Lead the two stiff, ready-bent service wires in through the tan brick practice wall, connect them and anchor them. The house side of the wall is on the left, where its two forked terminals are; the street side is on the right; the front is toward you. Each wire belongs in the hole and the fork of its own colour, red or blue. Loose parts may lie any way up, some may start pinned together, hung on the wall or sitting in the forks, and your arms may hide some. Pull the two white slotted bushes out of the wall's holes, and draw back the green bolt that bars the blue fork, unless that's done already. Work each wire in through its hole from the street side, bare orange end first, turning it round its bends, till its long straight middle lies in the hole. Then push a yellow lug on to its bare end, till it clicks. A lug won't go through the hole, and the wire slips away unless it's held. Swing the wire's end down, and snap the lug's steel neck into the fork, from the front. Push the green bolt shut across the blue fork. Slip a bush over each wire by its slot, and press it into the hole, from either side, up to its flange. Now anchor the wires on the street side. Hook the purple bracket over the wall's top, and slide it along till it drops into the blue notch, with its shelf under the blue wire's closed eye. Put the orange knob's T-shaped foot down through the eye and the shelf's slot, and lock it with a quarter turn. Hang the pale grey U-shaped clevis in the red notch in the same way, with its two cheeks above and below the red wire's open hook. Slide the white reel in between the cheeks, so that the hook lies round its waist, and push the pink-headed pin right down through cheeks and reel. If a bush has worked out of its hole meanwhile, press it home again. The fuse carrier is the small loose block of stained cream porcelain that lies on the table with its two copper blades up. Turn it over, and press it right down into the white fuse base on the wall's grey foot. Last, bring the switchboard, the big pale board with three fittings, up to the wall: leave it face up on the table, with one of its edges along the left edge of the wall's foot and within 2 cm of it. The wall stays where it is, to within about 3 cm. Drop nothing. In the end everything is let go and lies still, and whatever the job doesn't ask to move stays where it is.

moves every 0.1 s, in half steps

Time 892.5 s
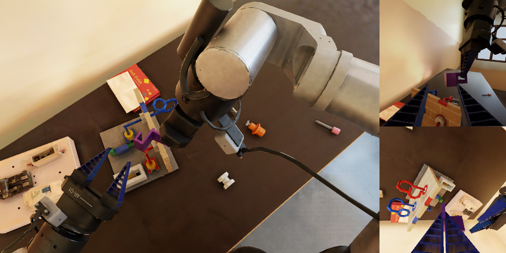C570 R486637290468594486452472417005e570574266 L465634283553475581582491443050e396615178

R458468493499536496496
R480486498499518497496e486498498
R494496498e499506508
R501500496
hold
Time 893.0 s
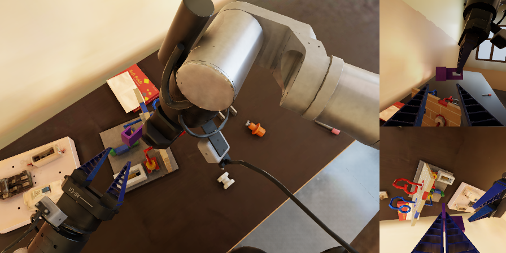C570 R482634290468594490442472423005e566572263 L465634283553475581582491443050e396615178

hold
hold
hold
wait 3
L506496513498502499488
L514490528497502501488
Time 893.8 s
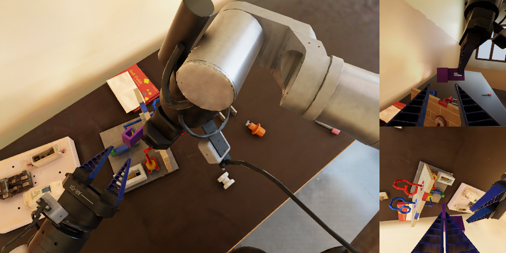C570 R482634289468594490442472423005e566572263 L466634285554476581582490443042e396616179

L519486533499502502493
L520488530
L519490527
L517490525
L510494514
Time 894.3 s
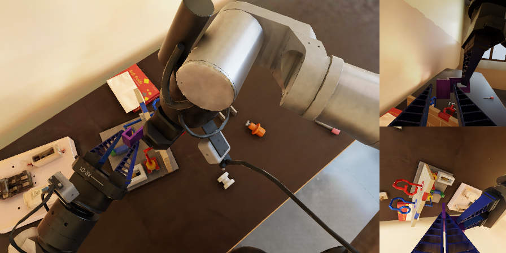C570 R482634289468594490442472423005e566572263 L471632292555476580581491442039e396617187

L503498503
hold
hold
L500500500500500500461
L500500500500500500461
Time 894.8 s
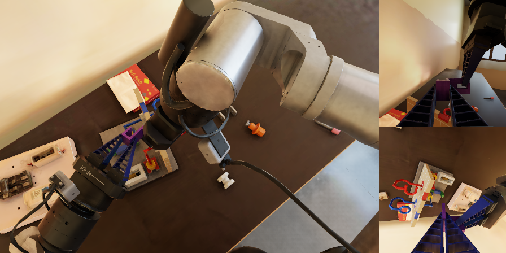C570 R482634289468594490442472423005e566572263 L471631292555476580581491442023e396617187

L500500500500500500477
L498500499500498500479
L498500499500498500479
L500500500500500500479
hold
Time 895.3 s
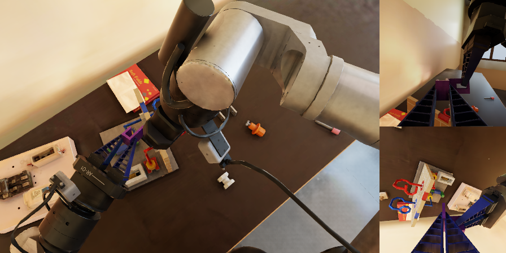C570 R482634289468594490442472423005e566572263 L471631292554476580581491443022e396617187

hold
hold
hold
R500500500500500500514
R500500500500500500512
R500500500500500500508
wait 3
R508474502
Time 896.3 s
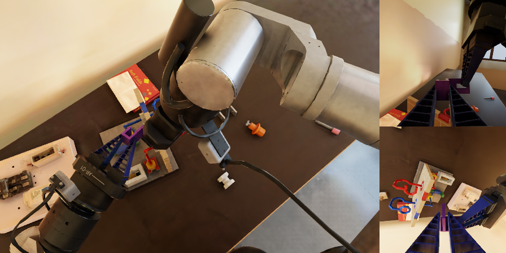C570 R483634289468594489442472423016e566572263 L471631292554476580581491443022e396617187

R515450505
R518448510503498503500
R522462511505496504500
R534494517513490506500
R546518521520486511500e580514505
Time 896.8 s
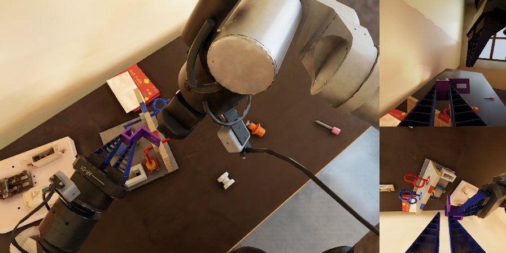C570 R490626293465593494448475419016e574573262 L471631292554476580581491443022e396617187

R568546524527478513500e616532504
R581556524534470517500
R587562524534470517500
R581560522530472516500
R560546515523478512500
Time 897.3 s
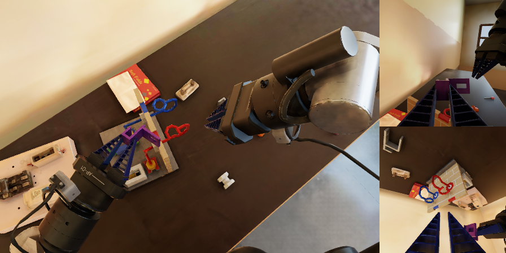C570 R510639301450586511472496404016e605587262 L471631292554476580581491443022e396617187

R541532511516484509500
R519516506509492505500
R506508502
hold
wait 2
L497498503e500500500
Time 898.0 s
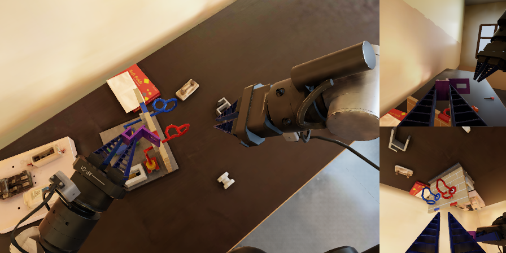C570 R514642302447584513477501403016e612594261 L471631292554476580581491442022e396617187

L495492509503498499490e501500504
L492480518505494497490e501500511
L491470527505494497490e503498518
L489458534508492496490e503498522
L484452543510488495490e505498529
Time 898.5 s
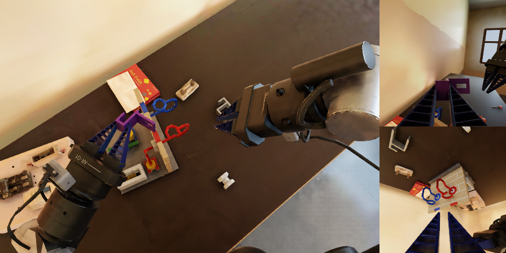C570 R514642302447584513477501403016e612594261 L468625299548471583584491447022e397616191

L483444547511486493490e508498534
L480436550511486491490e509496537
L478430554513484492490e512494542
L477428558511482491490e515492545
L478424556510480489490e517490545
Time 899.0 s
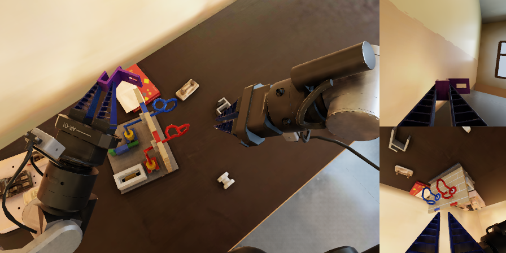C570 R514642302447584513477501403016e612594261 L462609313532460586591487460022e400615201

L478424556510478489490e521488547
L480426555506480487490e524486548
L481428553504480487490e527482547
L484430549502478488490e531480548
L489438547498478487490e533480547
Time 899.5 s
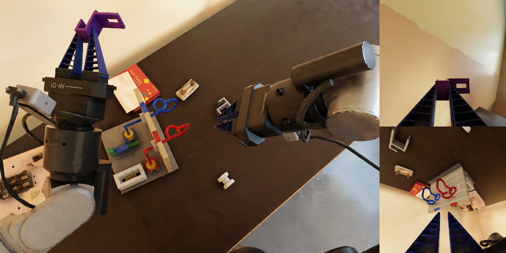C570 R514642302447584513477501403016e612594261 L457592327509456589595476479022e407610214

L495444542496480486490e538478546
L502454540494480487490e541476543
L507462536489482488490e541476541
L515470530487486489490e543476535
L521478526484486491490e545474531
